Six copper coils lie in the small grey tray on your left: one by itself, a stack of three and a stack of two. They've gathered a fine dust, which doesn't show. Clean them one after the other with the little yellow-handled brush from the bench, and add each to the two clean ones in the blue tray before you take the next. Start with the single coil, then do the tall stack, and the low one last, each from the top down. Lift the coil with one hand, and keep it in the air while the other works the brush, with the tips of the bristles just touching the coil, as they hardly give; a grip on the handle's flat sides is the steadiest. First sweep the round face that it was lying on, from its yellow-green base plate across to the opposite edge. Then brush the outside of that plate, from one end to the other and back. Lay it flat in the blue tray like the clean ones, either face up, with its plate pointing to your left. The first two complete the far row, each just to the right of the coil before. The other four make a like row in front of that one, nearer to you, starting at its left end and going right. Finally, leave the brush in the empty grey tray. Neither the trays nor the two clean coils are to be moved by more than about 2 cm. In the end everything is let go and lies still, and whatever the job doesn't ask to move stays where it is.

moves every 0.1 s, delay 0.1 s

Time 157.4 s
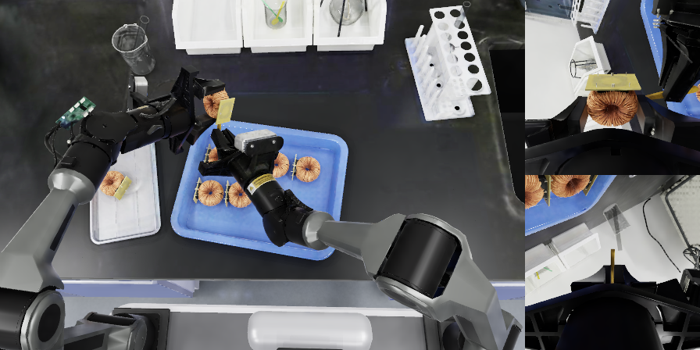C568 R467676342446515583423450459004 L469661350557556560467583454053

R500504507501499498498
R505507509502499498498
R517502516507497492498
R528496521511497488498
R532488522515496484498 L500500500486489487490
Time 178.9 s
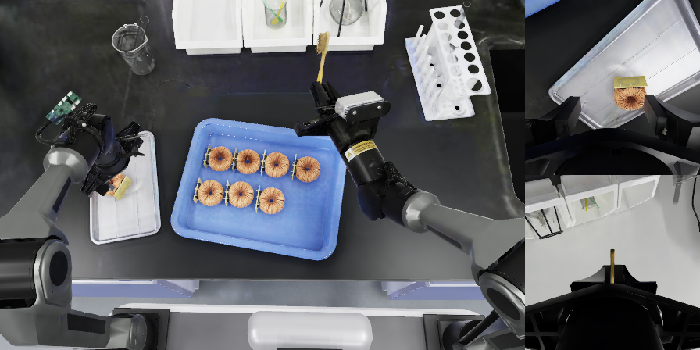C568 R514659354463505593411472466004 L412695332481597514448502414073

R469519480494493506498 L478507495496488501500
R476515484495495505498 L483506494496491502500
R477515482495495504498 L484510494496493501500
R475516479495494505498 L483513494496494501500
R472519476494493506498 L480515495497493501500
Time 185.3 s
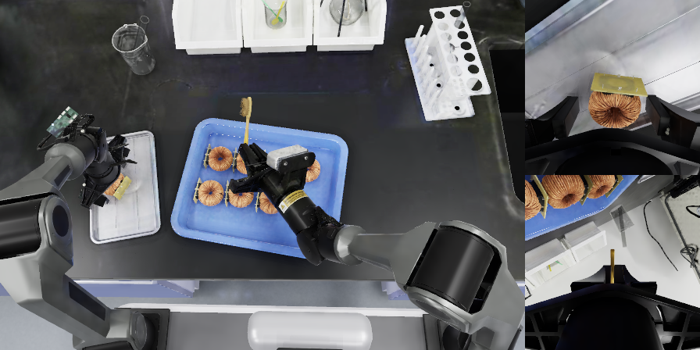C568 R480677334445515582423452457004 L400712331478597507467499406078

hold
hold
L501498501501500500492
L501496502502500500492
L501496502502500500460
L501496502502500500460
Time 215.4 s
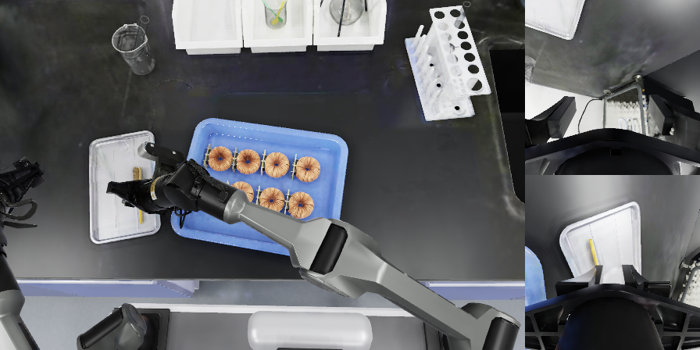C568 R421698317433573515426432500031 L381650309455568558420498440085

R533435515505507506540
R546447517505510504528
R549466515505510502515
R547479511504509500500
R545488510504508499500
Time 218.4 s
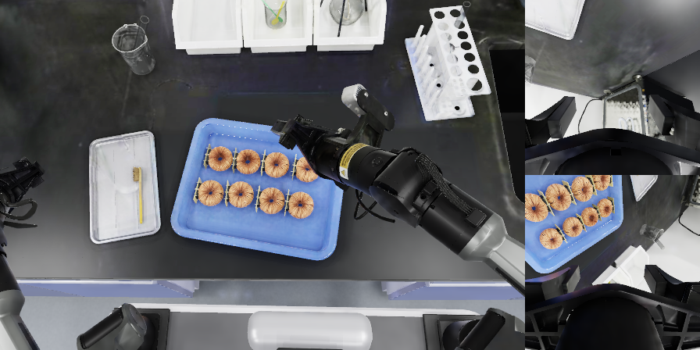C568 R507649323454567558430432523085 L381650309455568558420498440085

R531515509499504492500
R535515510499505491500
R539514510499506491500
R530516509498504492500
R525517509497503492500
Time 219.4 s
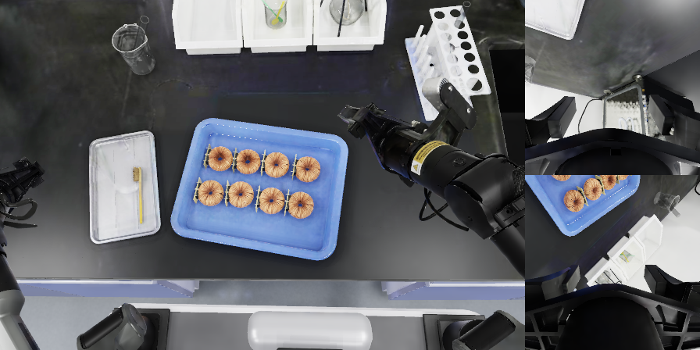C568 R530642323465566567430434528085 L381650309455568558420498440085

R509522510496501494500
R509522510495502494500
R509522511495501494500
R509522511495502494500
R506522511495501494500
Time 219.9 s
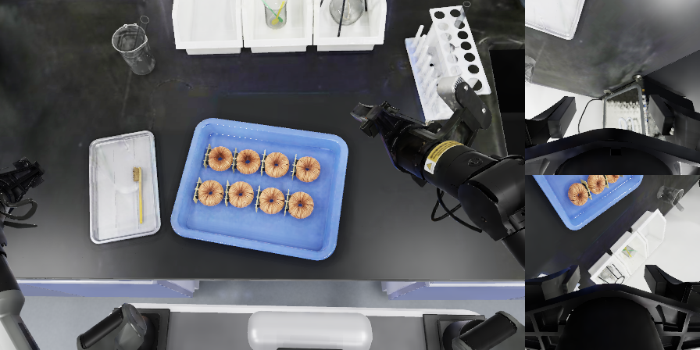C568 R535641323467566568430435529085 L381650309455568558420498440085

R503523510495501494500
R501523511495500494500
R500523511495500495500
R500523511495500495500
R500523511495500495500
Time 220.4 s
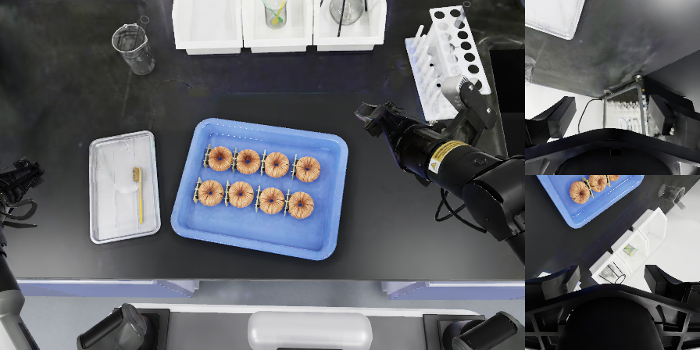C568 R536641323468566568430435529085 L381650309455568558420498440085

R500522510495500495500
R500517508497500496500
R500509505
R500503503
hold
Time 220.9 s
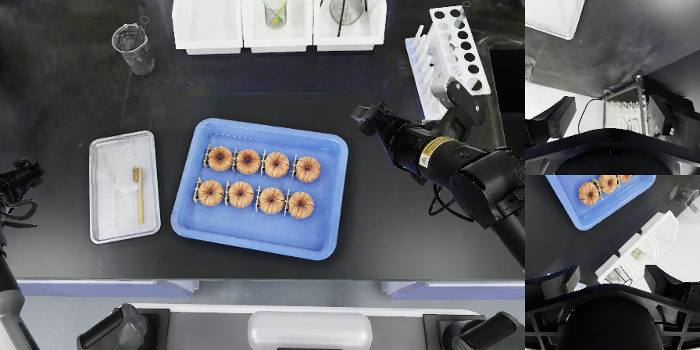C568 R536647325471570565427440532085 L381650309455568558420498440085

hold
hold
hold
hold
hold
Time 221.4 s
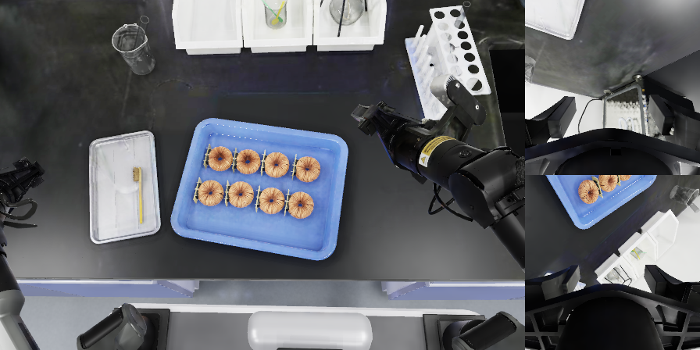C568 R536647326471570565427440532085 L381650309455568558420498440085

hold
hold
hold
hold
hold
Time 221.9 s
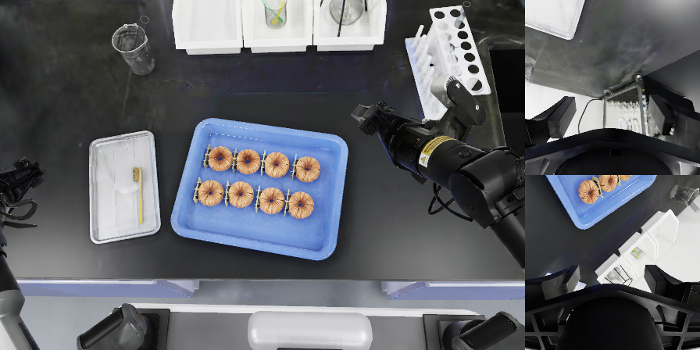C568 R536647326471570565427440532085 L381650309455568558420498440085

hold
hold
hold
hold
hold
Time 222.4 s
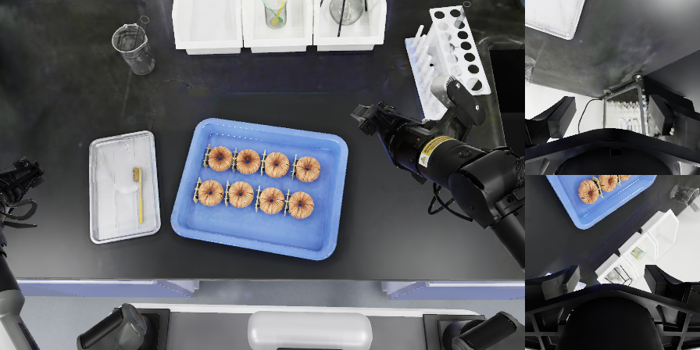C568 R536647326471570565427440532085 L381650309455568558420498440085

done
